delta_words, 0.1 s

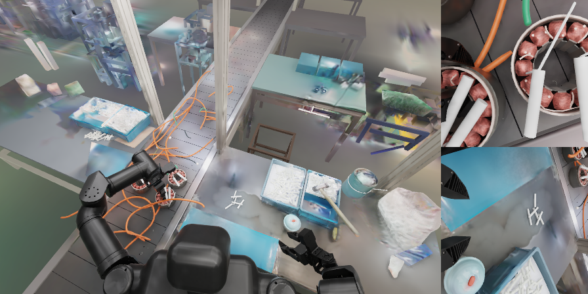R 290 994 259, -42 71 57, 81 0 59, 51. L -345 1124 548, 0 100 0, 70 0 -72, 30. Camera 1149, 0 78 62, 100 0 0

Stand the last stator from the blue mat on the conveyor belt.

R right 0 open 1 L right 1 down 4 near 1 tipaway 0 open 21
